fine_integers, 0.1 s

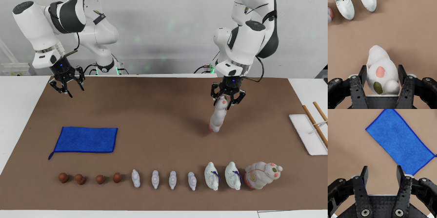R 487 -407 261, 18 18 -97, 71 -71 -1, 54. L 532 236 221, 28 -14 -95, -36 -93 3, 58. Camera 1036 -40 875, -59 2 -80, 1 100 2
48669,-40702,26147,-27886,-11493,-3588,5372,53250,23644,22148,29677,-5468,4620,5804

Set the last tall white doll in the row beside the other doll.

48666,-40685,26151,-27882,-11490,-3609,5403,56156,27420,22043,30189,-4593,4640,1729
